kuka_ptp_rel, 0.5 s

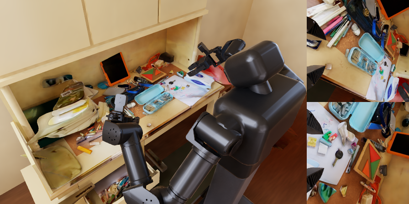R joints -27 -47 7 -112 -30 70 35, 558 -289 123, 60 43 -67, 59 -81 1, 61. L joints -4 47 12 -125 16 57 -66, 447 257 136, 41 -69 -60, -85 -53 3, 48. Camera -212 686 930, 57 -49 -66, -65 -76 0

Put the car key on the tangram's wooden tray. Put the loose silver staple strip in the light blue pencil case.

R: PTP_REL {A1 -15.57, A2 9.15, A3 19.47, A4 27.28, A5 9.81, A6 -15.89, A7 6.23}
R: GRIP(60.8)
L: PTP_REL {A1 -22.51, A2 -8.41, A3 -27.87, A4 20.63, A5 -6.63, A6 -9.64, A7 -0.59}
L: GRIP(47.0)
